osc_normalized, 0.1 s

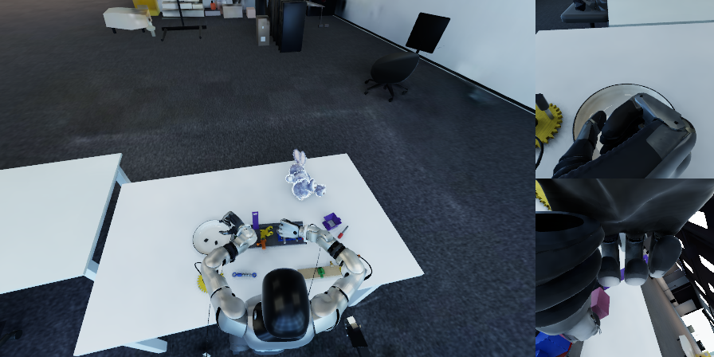R 375 -59 108, 69 8 -72, 8 -100 -4, 19, tips 7 -81 133, 6 -112 132, 13 -77 86, 27 -80 86, 39 -82 70. L 378 225 117, -10 90 -41, 99 10 -2, 43, tips 6 65 137, 2 122 135, 10 78 86, 25 81 82, 38 84 71. Camera -129 50 1011, 66 -4 -75, -4 -100 2

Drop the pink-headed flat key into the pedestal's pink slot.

[0.000, 0.001, -0.011, 0.000, 0.000, 0.000, 1.00, 0.000, 0.000, 0.000, 0.000, 0.000, 0.000, 0.000, 0.000, 0.000, 0.000, 0.000, 0.000, 0.000, 0.000, 0.000, 0.000, 0.000, 0.000, 0.000, 0.000, 0.000, -0.10, 0.000, 0.000, 0.000, 0.000, 0.000, 0.000, 0.000, 0.000, 0.000, 0.000, 0.000, 0.000, 0.000, 0.000, 0.000]
